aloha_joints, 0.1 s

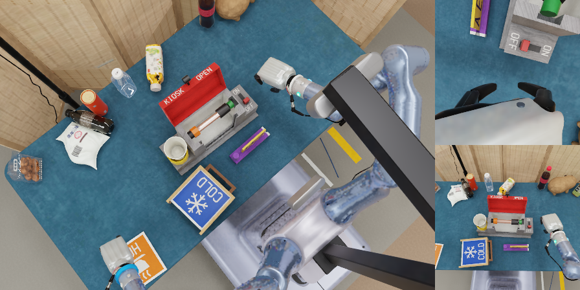R joints 67 -50 2 -123 -12 57 -43, 431 -239 173, 0 3 -100, 98 22 0, 33, tips -2 74 130, 0 129 137, -11 89 83, -29 88 79, -49 93 78. L joints -31 -56 19 -87 70 52 10, 327 500 56, -11 2 -99, 99 -12 -11, 80, tips 7 48 135, 8 143 143, 16 85 84, 33 86 78, 51 92 73. Camera 204 194 1292, 16 -15 -98, -66 -75 1
[-0.549, -0.981, 0.326, -1.513, 1.215, 0.913, 0.175, 0.77, 0.007, 0.048, 0.135, 0.008, 0.143, 0.143, 0.016, 0.085, 0.084, 0.033, 0.086, 0.078, 0.051, 0.092, 0.073, 1.178, -0.878, 0.031, -2.142, -0.207, 1.003, -0.748, 0.32, -0.002, 0.074, 0.130, 0.000, 0.129, 0.137, -0.011, 0.089, 0.083, -0.029, 0.088, 0.079, -0.049, 0.093, 0.078]

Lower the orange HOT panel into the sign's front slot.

[-0.549, -0.981, 0.326, -1.513, 1.215, 0.913, 0.175, 0.84, 0.007, 0.048, 0.135, 0.008, 0.143, 0.143, 0.016, 0.085, 0.084, 0.033, 0.086, 0.078, 0.051, 0.092, 0.073, 1.210, -0.907, 0.030, -2.132, -0.119, 1.054, -0.766, 0.29, -0.002, 0.074, 0.130, 0.000, 0.129, 0.137, -0.011, 0.089, 0.083, -0.029, 0.088, 0.080, -0.049, 0.093, 0.078]
